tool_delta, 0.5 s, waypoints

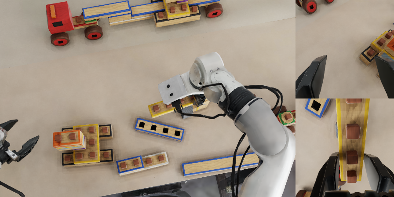R 114 831 283, 0 100 -1, -33 1 94, 31. L -285 809 190, 49 51 71, 82 0 -57, 62. Camera 929, 0 95 32, 100 0 0

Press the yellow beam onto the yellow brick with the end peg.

R502503498498500500469 L500500500500500500501
